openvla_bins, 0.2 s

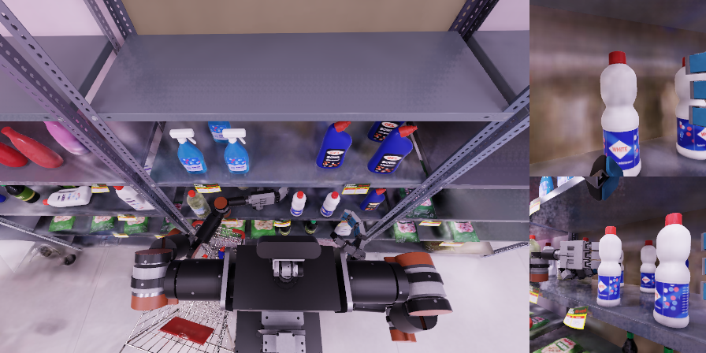R 330 242 1091, -84 -49 25, -45 36 -82, 121, tips -102 -40 148, -150 -182 138, -123 -202 135, -93 -218 133. L 24 26 1288, -3 -86 51, 86 -29 -43, 102, tips -102 47 144, -132 166 143, -105 186 141, -72 195 139. Camera 1227, -2 -50 -86

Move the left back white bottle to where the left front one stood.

128 128 128 128 128 128 217 128 128 128 128 128 128 128 128 128 128 128 128 127 110 140 127 120 117 196 128 127 128 125 132 127 125 132 127 126 132 128
